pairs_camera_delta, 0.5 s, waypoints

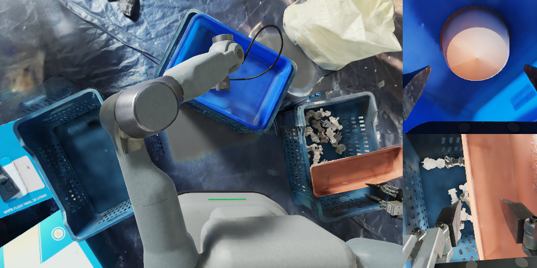R 658 222 1004, -48 -21 85, -8 -96 -28, 45. L 28 -256 1001, -13 -15 98, -98 16 -10, 101. Camera 1253, 11 -1 -99

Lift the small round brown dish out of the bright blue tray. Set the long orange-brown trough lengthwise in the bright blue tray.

R: position x=+14 y=-7 z=+36 rotation rx=+1.5 ry=+1.7 rz=-3.5 grip=+1 | L: position x=-4 y=-5 z=+27 rotation rx=+0.0 ry=-0.1 rz=-0.2 grip=+1
